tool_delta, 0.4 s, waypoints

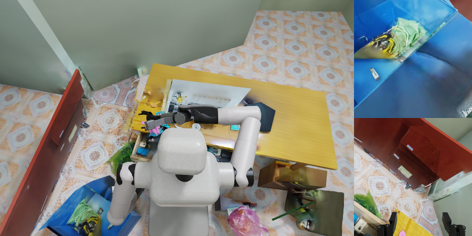R -180 995 488, -86 49 15, -17 -56 81, 69. L -353 1509 167, -55 82 -15, -26 0 97, 15. Camera 1829, 1 89 45, 100 -2 0

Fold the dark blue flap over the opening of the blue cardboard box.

R500500500500500500501 L554484468500498501485
